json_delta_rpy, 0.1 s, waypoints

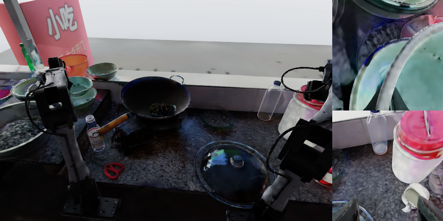R 328 -502 368, 76 -14 -63, -18 -98 0, 59. L 450 617 228, 49 51 -70, 87 -32 38, 8. Camera -328 -14 751, 79 8 -60, 11 -99 0

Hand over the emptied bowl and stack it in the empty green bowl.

{"right": {"position": {"x": 1.4, "y": 3.1, "z": -9.2}, "rotation": {"roll": 0.8, "pitch": 1.7, "yaw": 1.4}, "grip": 0.61}, "left": {"position": {"x": -3.8, "y": -1.6, "z": -25.9}, "rotation": {"roll": -2.0, "pitch": 6.1, "yaw": 5.1}, "grip": 0.00}}
